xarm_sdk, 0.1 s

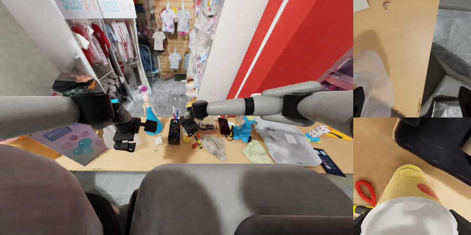R 428 -10 93, 1 0 -100, 91 42 1, 69. L 286 241 218, 0 1 -100, -100 -9 0, 89. Base. Camera 61 60 592, 70 0 -72, 0 -100 0
right.set_servo_cartesian([428.1, -9.7, 93.4, 179.7, 0.0, 114.8])
right.set_gripper_position(656)
left.set_servo_cartesian([285.7, 240.7, 218.3, 179.9, 0.3, -85.1])
left.set_gripper_position(840)
base.move(0.0, 0.0, 0.0)

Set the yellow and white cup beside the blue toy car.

right.set_servo_cartesian([426.0, -9.2, 114.8, 179.8, 0.0, 115.5])
right.set_gripper_position(647)
